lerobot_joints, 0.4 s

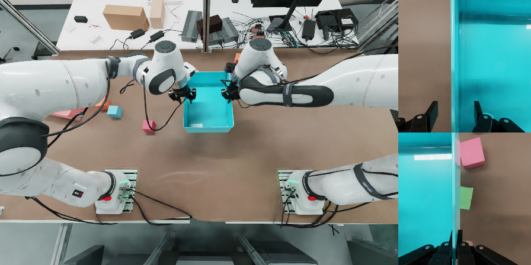R joints 16 7 27 -121 1 132 43, 414 -118 215, 0 11 -99, -1 -99 -11, 5. L joints -19 9 -24 -120 -2 131 -44, 417 115 207, 0 -9 -100, 0 -100 9, 53. Camera -9 32 938, 32 2 -95, 0 -100 -2
{"right_j1.pos": 16.4, "right_j2.pos": 6.7, "right_j3.pos": 27.0, "right_j4.pos": -121.5, "right_j5.pos": 1.0, "right_j6.pos": 132.3, "right_j7.pos": 42.8, "right_grip.pos": 6, "left_j1.pos": -19.2, "left_j2.pos": 9.0, "left_j3.pos": -23.9, "left_j4.pos": -119.7, "left_j5.pos": -1.5, "left_j6.pos": 131.1, "left_j7.pos": -43.7, "left_grip.pos": 60}

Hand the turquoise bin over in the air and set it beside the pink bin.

{"right_j1.pos": 16.4, "right_j2.pos": 6.7, "right_j3.pos": 27.0, "right_j4.pos": -121.5, "right_j5.pos": 1.0, "right_j6.pos": 132.3, "right_j7.pos": 42.8, "right_grip.pos": 0, "left_j1.pos": -19.3, "left_j2.pos": 8.8, "left_j3.pos": -23.9, "left_j4.pos": -119.5, "left_j5.pos": -1.6, "left_j6.pos": 130.7, "left_j7.pos": -43.8, "left_grip.pos": 14}
